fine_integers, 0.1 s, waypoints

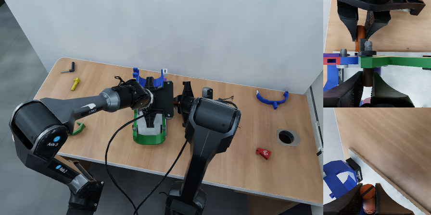R 372 -66 55, 50 62 -61, -68 -15 -72, 17. L 308 -5 104, 49 -15 -86, -87 -20 -46, 14. Camera -178 -117 807, 56 11 -82, 20 -98 1
37234,-6610,5520,-18766,11946,-1251,1720,30767,-526,10367,-21640,18429,-7125,1353

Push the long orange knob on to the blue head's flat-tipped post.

37382,-6367,5531,-18776,11807,-1266,0,30748,-575,10347,-21678,18428,-7256,0
